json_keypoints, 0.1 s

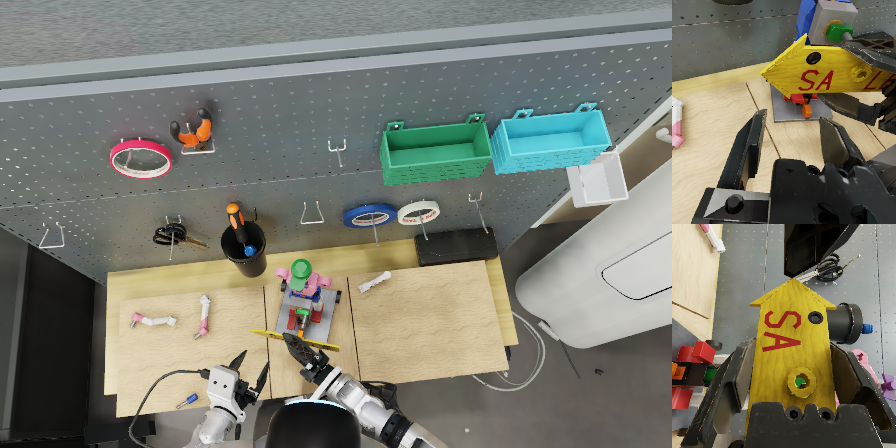R 223 92 195, 60 80 -2, 4 -1 100, 60. L 179 152 193, 86 -29 -42, -32 -95 -1, 46. Camera 75 -10 1257, 36 2 -93, 8 -100 1
{"right": {"points": [151.0, -4.3, 197.2, 221.3, 92.0, 154.9, 224.6, 91.5, 234.6]}, "left": {"points": [75.7, 186.8, 243.0, 168.4, 120.8, 192.6, 189.7, 183.0, 193.0]}}

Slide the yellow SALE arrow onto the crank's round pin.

{"right": {"points": [153.6, -3.6, 200.3, 226.4, 91.8, 180.8, 227.6, 91.0, 219.4]}, "left": {"points": [75.5, 186.5, 243.0, 168.0, 120.2, 192.6, 189.5, 183.1, 193.1]}}
